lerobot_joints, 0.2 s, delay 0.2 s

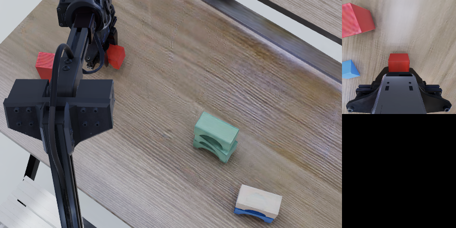R joints 33 32 0 -1 60 -70, 320 214 42, 1 -2 -100, 97 23 1, 29. Camera 1 -132 848, 33 22 -92, 55 -83 0
{"j1.pos": 33.0, "j2.pos": 31.5, "j3.pos": -0.3, "j4.pos": -0.5, "j5.pos": 59.8, "j6.pos": -69.6, "grip.pos": 52}

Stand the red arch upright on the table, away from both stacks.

{"j1.pos": 32.9, "j2.pos": 33.4, "j3.pos": 0.3, "j4.pos": 0.4, "j5.pos": 57.1, "j6.pos": -69.5, "grip.pos": 29}
